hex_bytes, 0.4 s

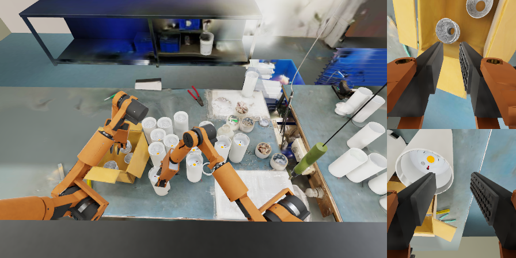R -145 739 309, -42 91 0, -2 0 -100, 40. L -343 696 423, -36 93 0, 93 36 -1, 18. Base. Camera 943, 0 79 61, 100 0 0

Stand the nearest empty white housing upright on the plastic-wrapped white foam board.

7CC8579AE7ED7E97D7890800800800800800800BAB800800800
